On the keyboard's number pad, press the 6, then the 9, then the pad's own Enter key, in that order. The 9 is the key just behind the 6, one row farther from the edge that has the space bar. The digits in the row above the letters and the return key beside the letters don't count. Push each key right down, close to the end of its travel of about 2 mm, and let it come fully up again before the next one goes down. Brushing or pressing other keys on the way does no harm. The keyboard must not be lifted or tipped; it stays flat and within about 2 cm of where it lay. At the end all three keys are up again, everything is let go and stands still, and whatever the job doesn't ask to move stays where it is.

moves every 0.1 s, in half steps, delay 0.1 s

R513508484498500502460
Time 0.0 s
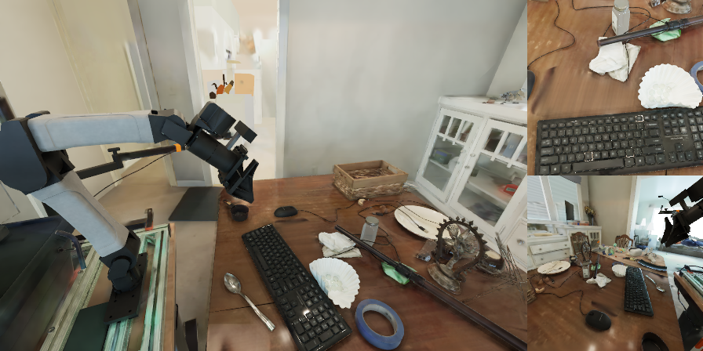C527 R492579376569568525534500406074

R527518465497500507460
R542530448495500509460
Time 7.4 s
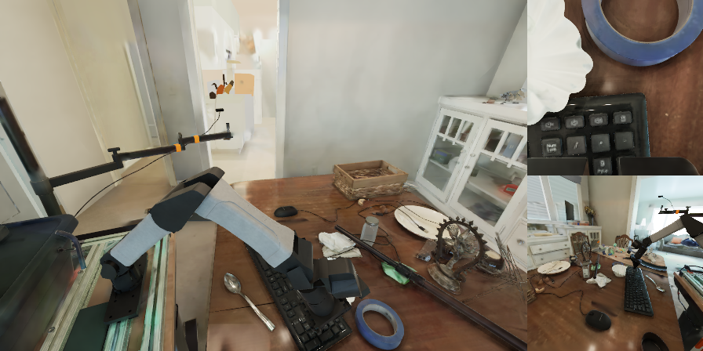C527 R535648325541591512534497406000

R500532514509498503500
R500532514509498503500
R500532514509498503500
R500532514509498503500
R500532514509498503500
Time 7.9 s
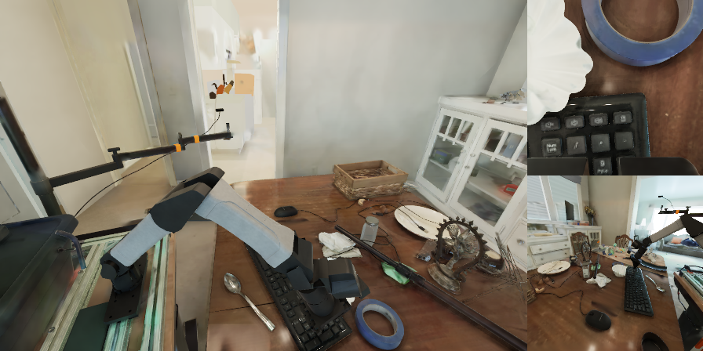C527 R535648325541591512534497406000

R500532514507498503500
R500532514507498503500
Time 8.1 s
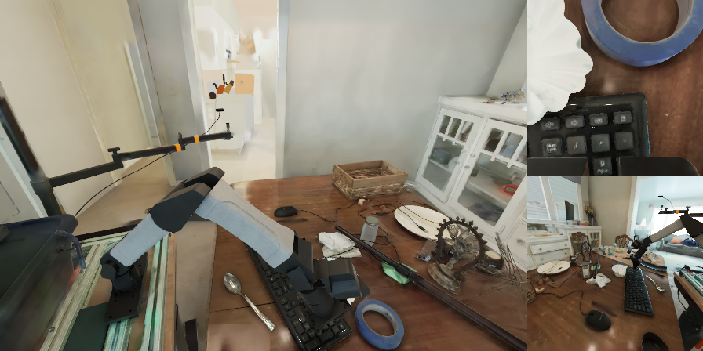C527 R535648325541591512534497406000

R500532514507498503500
R500532514507498503500
R514494512505498495500
R526456510504498485500
R539434512504496477500
R551412516507494470500
R561412522510490466500
R567412527512490461500
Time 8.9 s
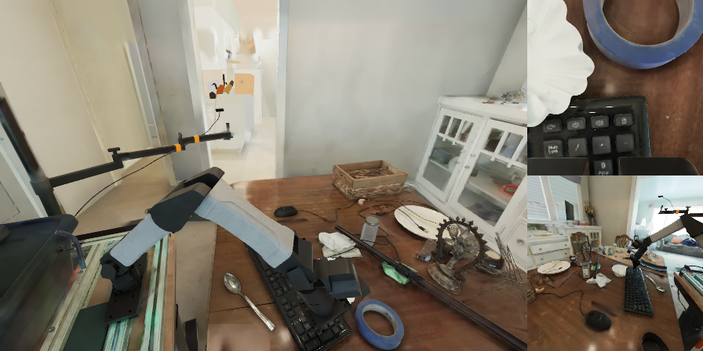C527 R536648326542590514535498406000

R555442523511492470500
R540466518509494480500
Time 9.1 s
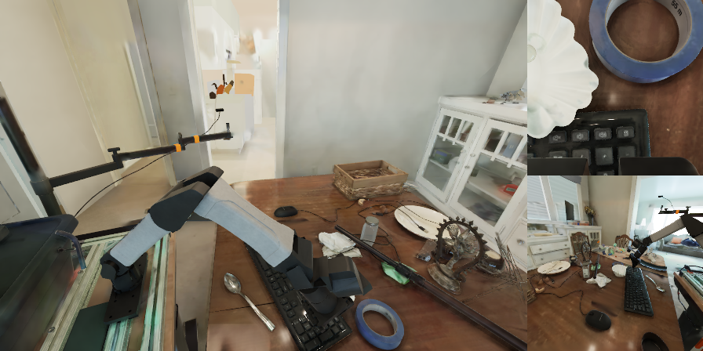C527 R538646327546587517536499407000

R527474514506496487500
R516490513505496493500
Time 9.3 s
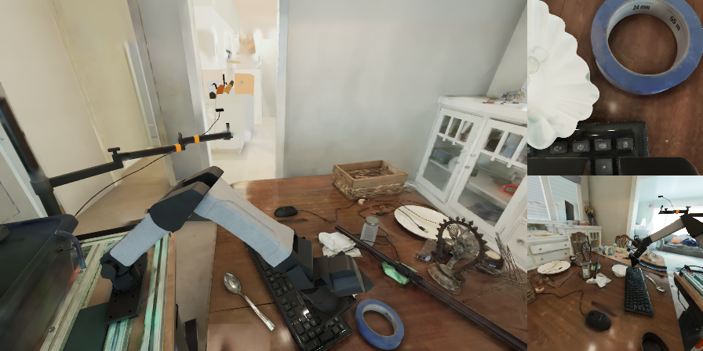C527 R540646328548586518537499407000

R510502512505496495500
R508512513506496499500
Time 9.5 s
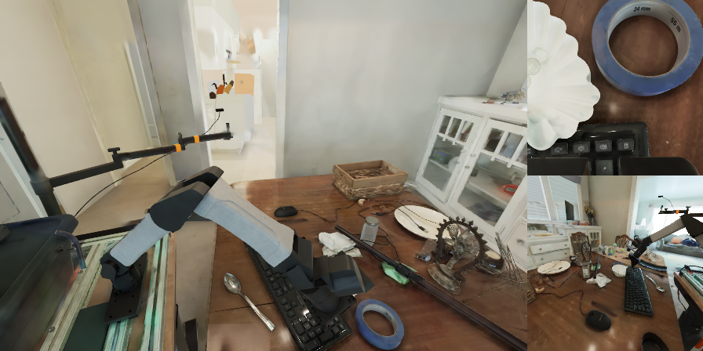C527 R540645328548586518537499407000

R506518513506498499500
R502522512506498501500
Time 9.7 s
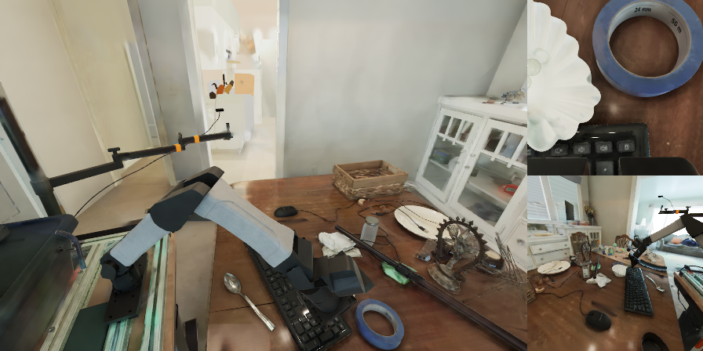C527 R540646328548586519537499407000

R504518511
R502520512504498501500
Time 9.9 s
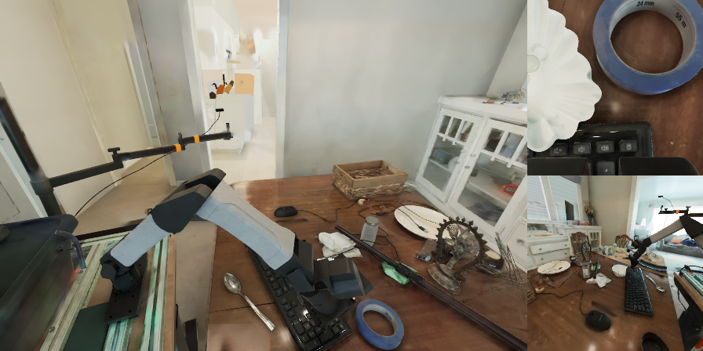C527 R540647328548586519537500407000

R500526512505498503500
R498530512505498503500
R498532512505498505500
R498530512505498503500
R498530512505498503500
R498530512505498503500
R498530512505498503500
R498532512505498503500
R498530512505498503500
R498530512505498503500
R498530512505498503500
R506506511504498499500
R512482510503498493500
R520458509502498488500
R527434506501498484500
R512426490492504489500
R499416472483510495500
R485424462476514502500
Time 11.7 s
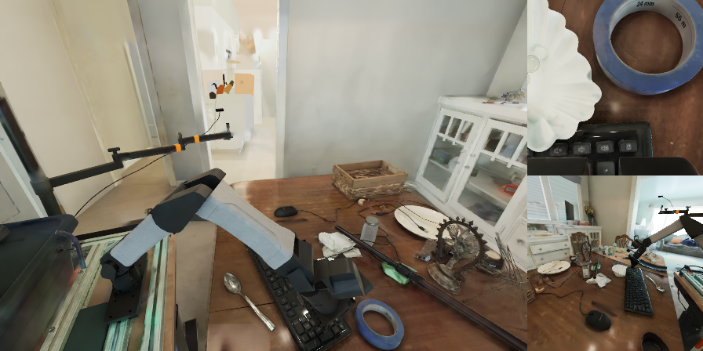C527 R540647328548586519537499407000

R470436454471516509500
R460454454470516515500
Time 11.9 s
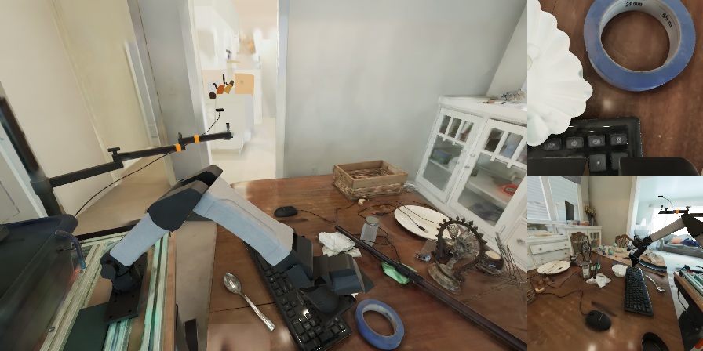C527 R539644325548587513535495406000

R450466456471516521500
R456486469479512520500
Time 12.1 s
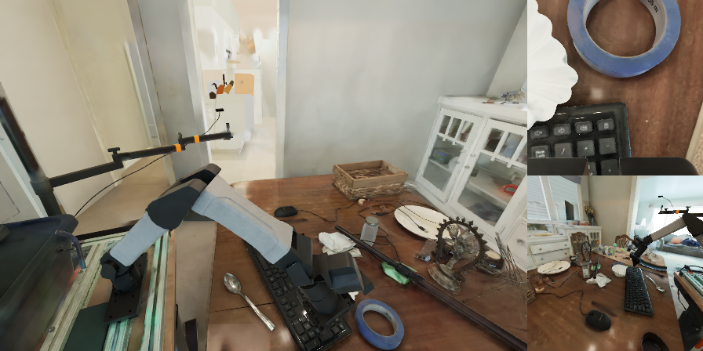C527 R537645322544590506532491406000

R464498482487508516500
R478498492494504511500
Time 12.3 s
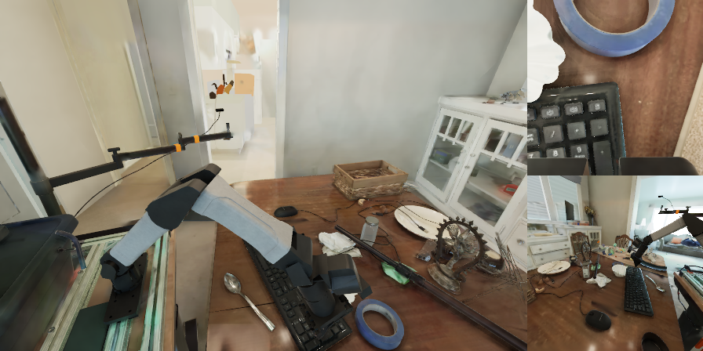C527 R534645320540592501530488405000

R479508497496502511500
R478518500498502512500
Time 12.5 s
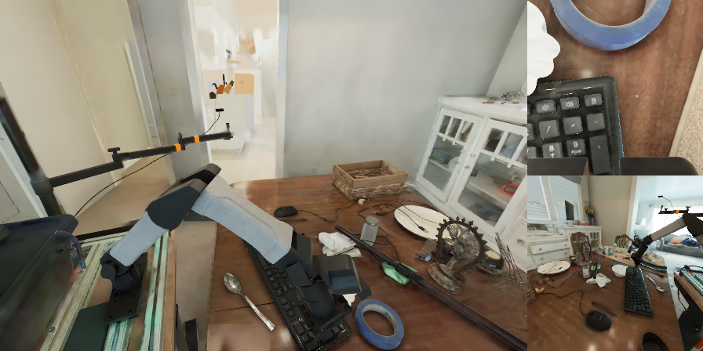C527 R533645319539592499529487405000

R478526502498502512500
R476530502500502514500
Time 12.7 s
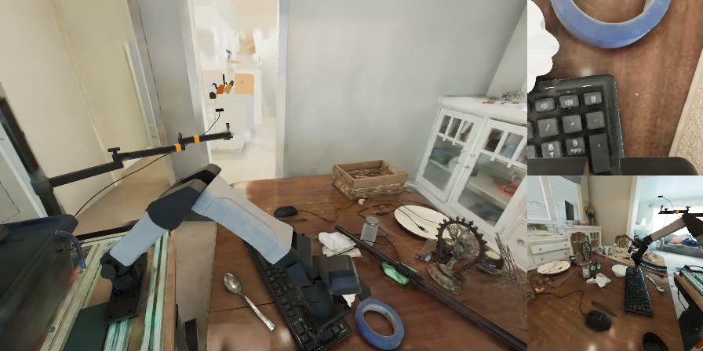C527 R532646319538593499529487405000

R476528504500502514500
R478522504500502512500
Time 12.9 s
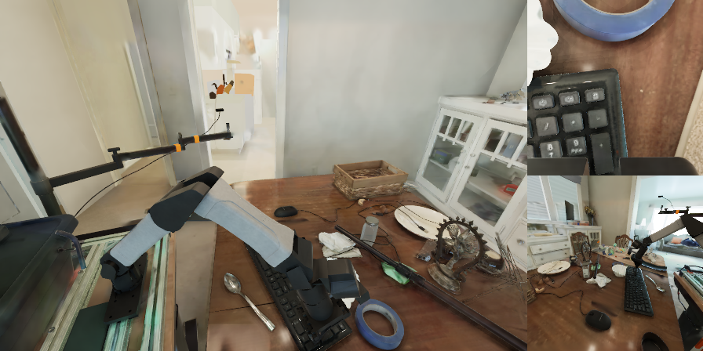C527 R532648319536593499529488405000

R478522504500502512500
R476528504500502514500
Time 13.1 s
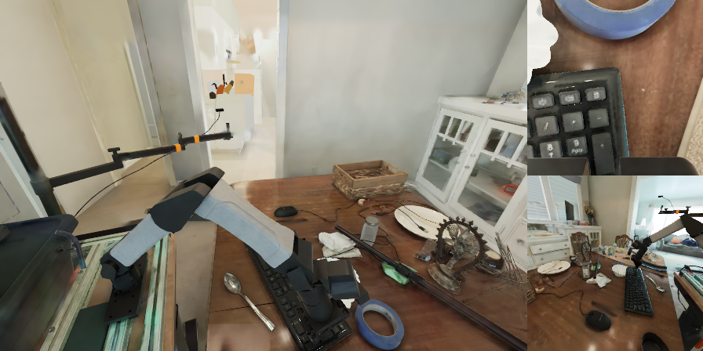C527 R531649319536593499529488405000

R476530504500502514500
R476530504500500514500
R476530504500500514500
R476530504500502514500
R476530504500502514500
R476530504500502514500
R476530504500502514500
R476530504500500514500
R476530504500500514500
R488494502499502506500
R500460498498502498500
R510420496496502489500
R519380495492502479500
R498348488493502481540
